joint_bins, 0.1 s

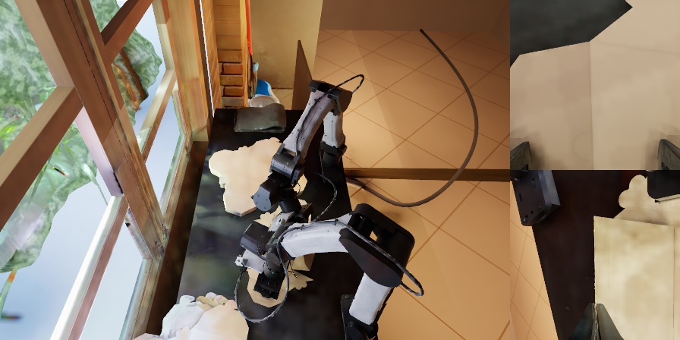R joints 55 109 75 -41 -41 -2, 133 77 100, -44 54 -72, 73 -26 -63, 2. L joints -30 92 45 -36 -1 -12, 231 178 15, 10 -5 -99, -32 -95 1, 76. Camera 256 606 936, 3 -69 -72, -100 -4 0

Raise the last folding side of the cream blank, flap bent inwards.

127 128 130 122 127 127 53 128 128 128 128 128 128 197
